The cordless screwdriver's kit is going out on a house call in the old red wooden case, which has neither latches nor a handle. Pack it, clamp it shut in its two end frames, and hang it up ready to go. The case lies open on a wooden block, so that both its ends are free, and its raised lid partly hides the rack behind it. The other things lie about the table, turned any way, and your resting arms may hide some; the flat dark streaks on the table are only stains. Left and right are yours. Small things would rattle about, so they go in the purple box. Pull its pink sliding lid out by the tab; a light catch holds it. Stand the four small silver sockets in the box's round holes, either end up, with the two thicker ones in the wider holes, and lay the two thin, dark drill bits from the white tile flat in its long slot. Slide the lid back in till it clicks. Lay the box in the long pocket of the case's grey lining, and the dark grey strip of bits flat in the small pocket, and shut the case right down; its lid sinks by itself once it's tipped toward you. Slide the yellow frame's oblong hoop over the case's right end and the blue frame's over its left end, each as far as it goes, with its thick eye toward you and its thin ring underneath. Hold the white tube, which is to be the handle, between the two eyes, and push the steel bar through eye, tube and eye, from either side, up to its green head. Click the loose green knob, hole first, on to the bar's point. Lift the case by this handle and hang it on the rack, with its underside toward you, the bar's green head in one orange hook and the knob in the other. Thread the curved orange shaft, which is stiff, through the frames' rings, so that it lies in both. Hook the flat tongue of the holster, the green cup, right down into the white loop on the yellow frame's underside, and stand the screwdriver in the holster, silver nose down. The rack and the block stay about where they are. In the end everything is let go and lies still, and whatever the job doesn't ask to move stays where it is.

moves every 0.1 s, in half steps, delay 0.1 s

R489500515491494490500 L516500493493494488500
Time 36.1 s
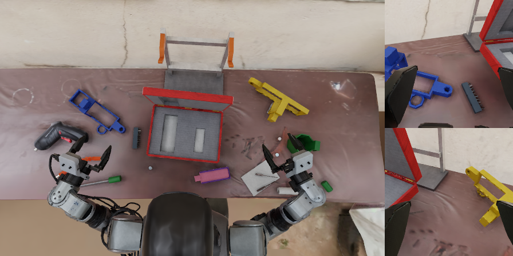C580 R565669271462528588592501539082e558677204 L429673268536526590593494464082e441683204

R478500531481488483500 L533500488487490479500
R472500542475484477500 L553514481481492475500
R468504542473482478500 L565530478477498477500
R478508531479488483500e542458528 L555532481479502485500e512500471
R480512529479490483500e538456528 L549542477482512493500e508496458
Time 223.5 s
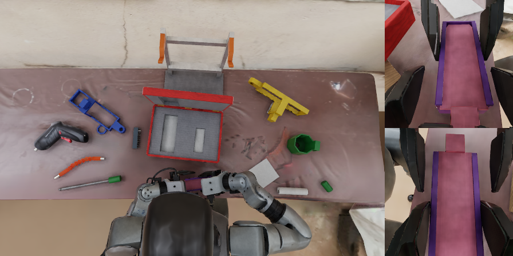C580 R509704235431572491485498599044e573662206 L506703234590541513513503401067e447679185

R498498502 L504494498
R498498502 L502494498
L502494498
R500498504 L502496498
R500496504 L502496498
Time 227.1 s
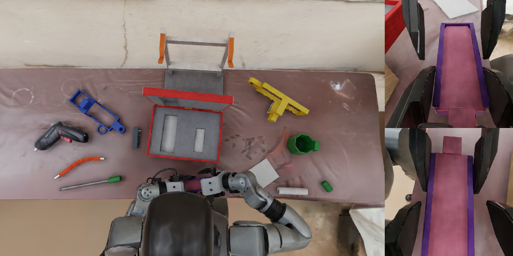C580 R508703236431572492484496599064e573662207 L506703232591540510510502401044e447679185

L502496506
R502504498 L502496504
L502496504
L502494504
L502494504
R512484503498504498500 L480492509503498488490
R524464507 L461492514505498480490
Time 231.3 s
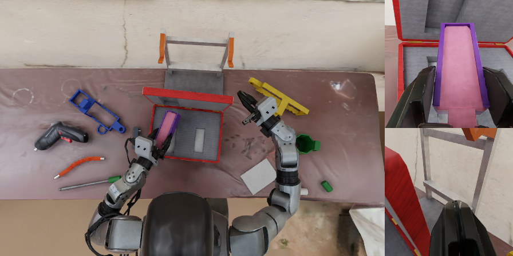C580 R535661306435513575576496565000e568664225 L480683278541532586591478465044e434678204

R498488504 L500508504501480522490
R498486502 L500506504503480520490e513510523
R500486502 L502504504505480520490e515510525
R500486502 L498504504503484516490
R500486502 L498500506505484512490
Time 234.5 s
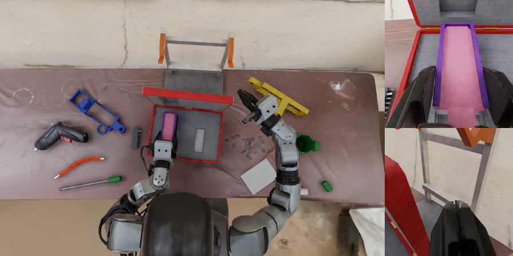C580 R535659306436512576576496565000e568663226 L481690278508539592599503490044e443684210

hold
L502502498
L502504496
L502502496
L500502498
hold
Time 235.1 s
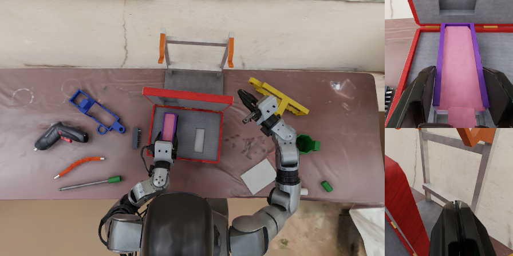C580 R535659306436512576576496565000e568663226 L482690277508539592599503490044e443684210

hold
L500506500
L498510500
L500510500
L500510500
L500512500
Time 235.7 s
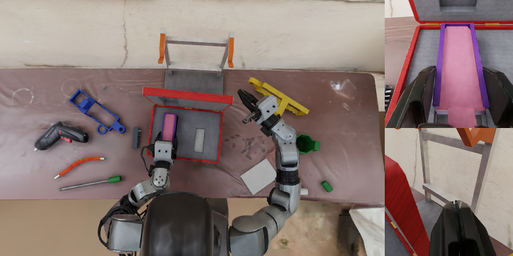C580 R535659306436512576576496565000e568663226 L481692278508539592599503490044e443684209

L500510500
L500508500
L500510500
L500508500
L500510500e490496503
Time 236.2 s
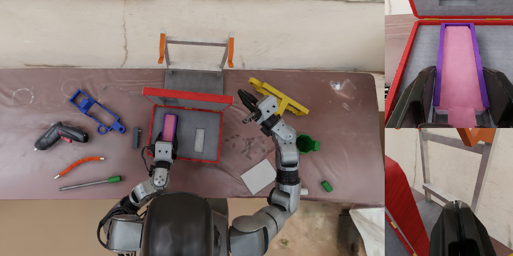C580 R535659306436512576576496565000e568663226 L481694278508539592599503490044e442684208

L502510500e490496503
L502508500
L502506500
L500506500
L500500500500500500490
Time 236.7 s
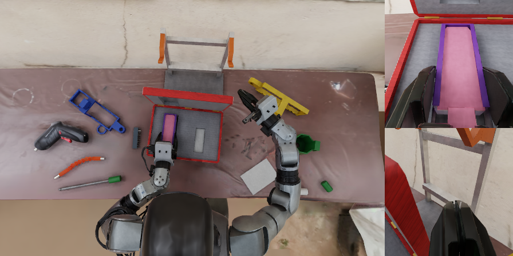C580 R535659306436512576576496565000e568663226 L481695278508538592600502491044e441683208

hold
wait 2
L500500500500500500523
L500500500500500500523
L500500500500500500520
hold
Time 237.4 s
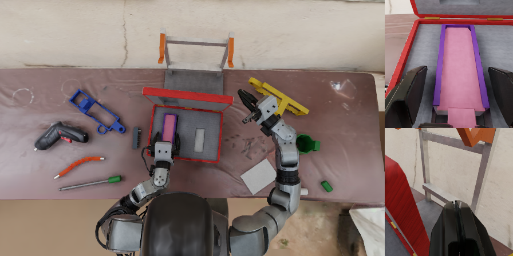C580 R535659306436512576576496565000e568663226 L481695278508538592600502491063e441683208

hold
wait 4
L502480494
L503460490
L488452497501504488500
L468458506503508478500
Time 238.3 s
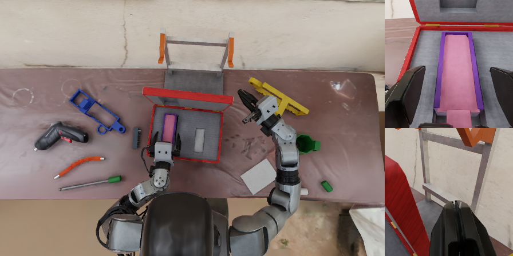C580 R535659306436512576576496565000e568663226 L481690277508537593600501491065e441683208

L443472515504508472500
L431474522508508465500
L441480519508506471500
L435488512509500481495
L428498500507498488495
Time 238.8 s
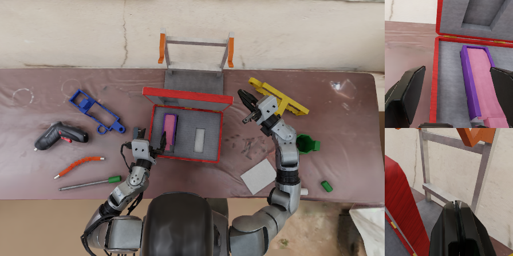C580 R535659306436512576576496565000e568663226 L470686279520532592597485484065e431676201

L419506493506498494500
L423512486506494500494
L427522478504492508494
L430530472503492512500
L440540467503492516494
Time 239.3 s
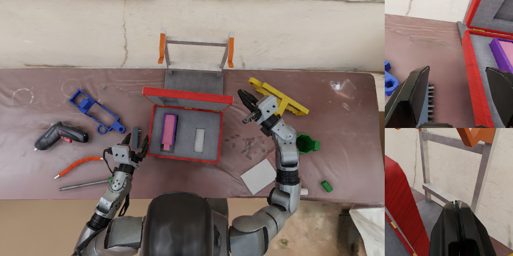C580 R535659306436512576576496565000e568663226 L455691275519531593597483486057e429669190

L448548465501492518494
L456550464501492518500
L473536476499496512500
L487534483499498512494
L497536484497500510494
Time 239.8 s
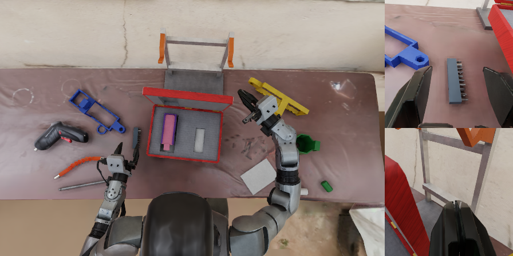C580 R535659306436512576576496565000e568663226 L447700269511532594599493490050e432667183

L497538482497498510500
L499532486497498510500
L497524490496498508500
L500518492498500506500
L502516494
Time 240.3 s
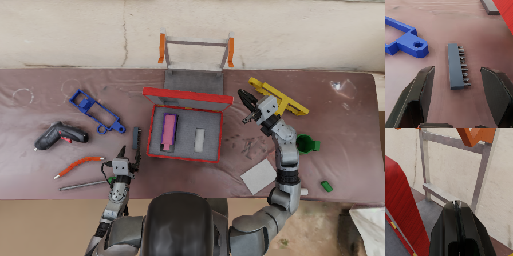C580 R535659306436512576576496565000e568663226 L447706267509534594600499490046e434669183

L504516494498500504500
L504516496
L504516494496500504500
L504516494
L502512494
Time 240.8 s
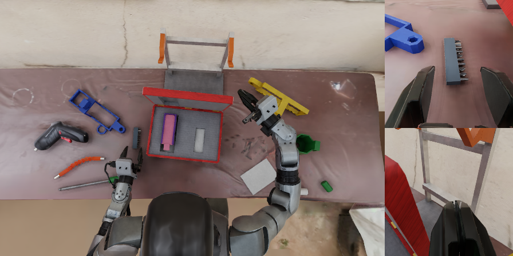C580 R535659306436512576576496565000e568663226 L449709266510535593599501489046e435670183

L498508496
L496504496
L496504496
L496504496
L496504496
L496502496
L496502496
L496502496
L496502496
L496502496
L496502496
L496502496
L496502498
hold
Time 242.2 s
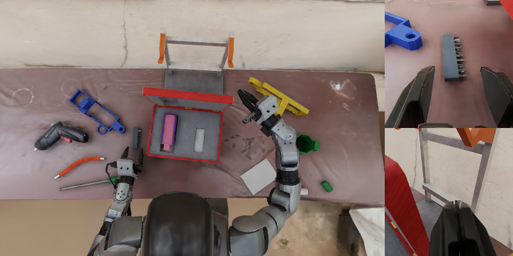C580 R535659306436512576576496565000e568663226 L449710266509535593599502489046e436671183

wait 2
L498504504
L498506508
L499506512500498502500
L501508514
L503510512
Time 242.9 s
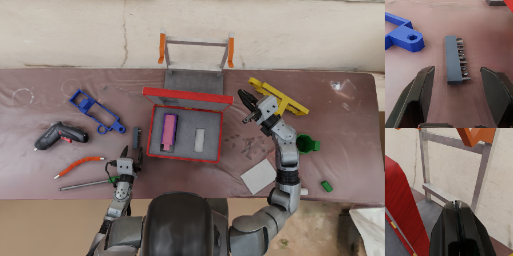C580 R535659306436512576576496565000e568663226 L449710267508535593599503490046e436672184

L505510510
L505510510
L505508512
L503508512
L503508512
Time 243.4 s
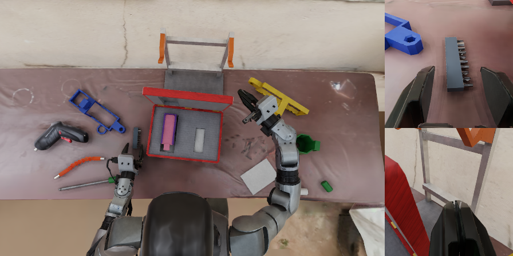C580 R535659306436512576576496565000e568663226 L449711270508535593600503491046e436674187

L505508512
L505510514
L505510514
L505510514
L505508512
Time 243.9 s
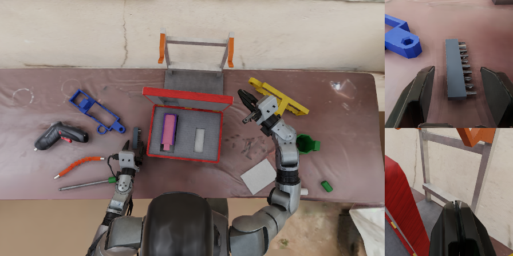C580 R535659306436512576576496565000e568663226 L449713273507535593600503491046e436675189

L505506510
L504504506
L504504502
L504502502
L504500502
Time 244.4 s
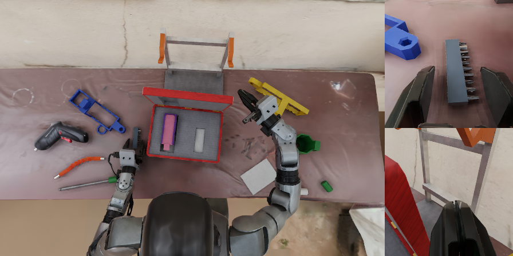C580 R535659306436512576576496565000e568663226 L449714274507536593600504491046e437676190

L504500502
L504500502
L504500502
L504500502
L504500502
L504500502
L504500502
L504500502
L504500502
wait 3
L500500500500500500460
L500500500500500500460
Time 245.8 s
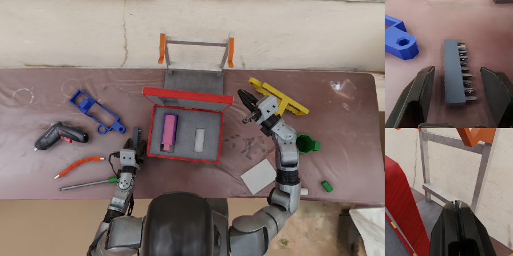C580 R535659306436512576576496565000e568663226 L449714274508536593600503491039e437676191

L500500500500500500468
L500498500500500500474
L500498500500500500474
L500498500500500500474
hold
hold
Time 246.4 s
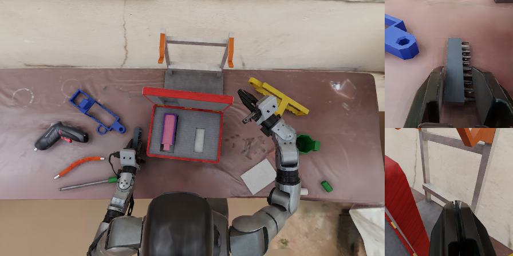C580 R535659306436512576576496565000e568663226 L449714274507536593600503491027e437676191

hold
hold
L498478504
L496456508
L500438506499502486490
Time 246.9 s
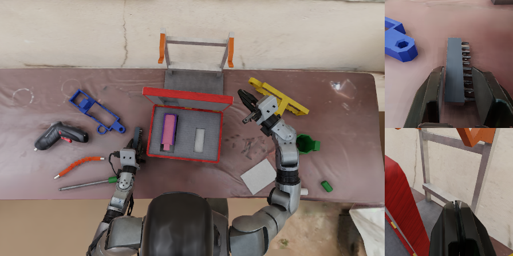C580 R535659306436512576576496565000e568663226 L450712275508536593599503490027e436675190

L506432500497504474490
L512426495494504462490
L518422495494506458490
L524418495494508456490
L528416496494508456490e484478499
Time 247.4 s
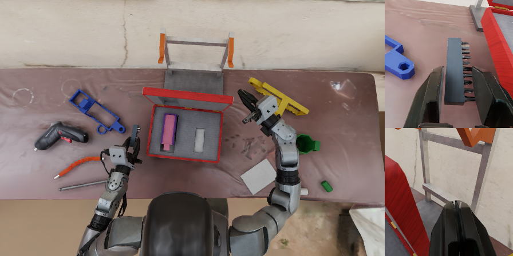C580 R535659306436512576576496565000e568663226 L451697274519537591598482487027e430669189

L546416503492510458490e483490515
L563416508490510459490
L575440514488506473490
L579464514489502487490
L581484513488500495490
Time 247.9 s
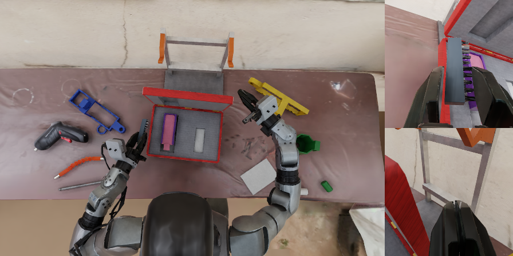C580 R535659306436512576576496565000e568663226 L463680276533534588588456484027e427669196

L581502511488500505490
L581516509491498511490
L583526509491498517490
L550520505495496514490
L550526501495496520490
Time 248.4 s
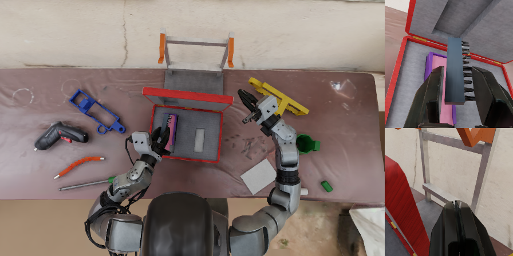C580 R535659306436512576576496565000e568663226 L481678280532538587589457486027e434678213

L554530503499494526490
L577526508502496528490
L548524503501496522490
L548526495503496526490
L551526489506496530490
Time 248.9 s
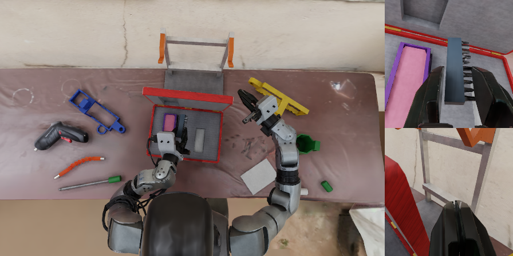C580 R535659306436512576576496565000e568663226 L493683280523544587595471490027e447684222

L567522488508498530490
L540516492505498522490e552510497
L529512486509500520490e539510484
L523510481511500519490
L529508478513502519490
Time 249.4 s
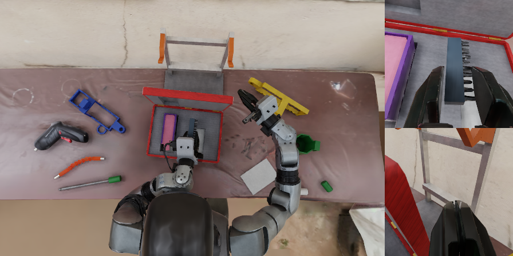C580 R535659306436512576576496565000e568663226 L503688277514544589599486491027e458687222

L525508479511502517490
L521504483507500512490e525504479
L517502485506500508490e525506475
L511500487507502510490
L509498489509502510490
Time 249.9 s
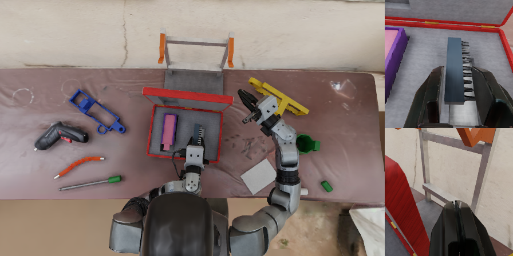C580 R535659306436512576576496565000e568663226 L506690273510541591600497491027e462688218

Re500500500 L511496489506504506490e506500494
Re500500500 L510498493e502500502
L510496493504502502490
Re500500500 L510496493e500500506
Re500500500 L510496495e499498510
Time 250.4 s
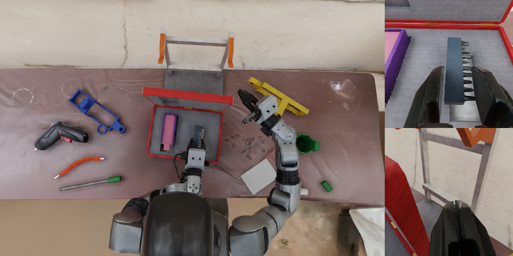C580 R535659306436512576576496565000e568663226 L507690272509539592599501490027e462688217

L510496493504502502490
Re500500500 L512498493e499498512
Re500500500 L510498493e497498514
L510496495504502502490
L510498493
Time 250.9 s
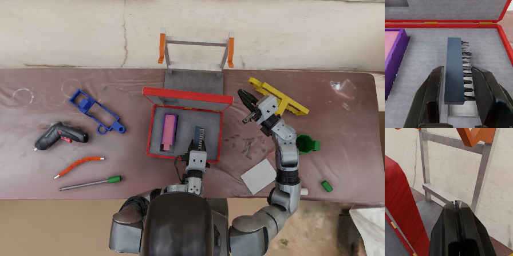C580 R535659306436512576576496565000e568663226 L507690271509537592599503490027e461687219

L508496496
L506494500
L506494500
L506494500
L506494500
L506494500
L506494500
L506494500
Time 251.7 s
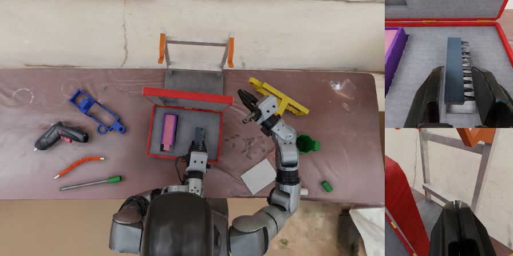C580 R535659306436512576576496565000e568663226 L508691270509537592599503489027e461687219

L504494502
L504496502
hold
hold
hold
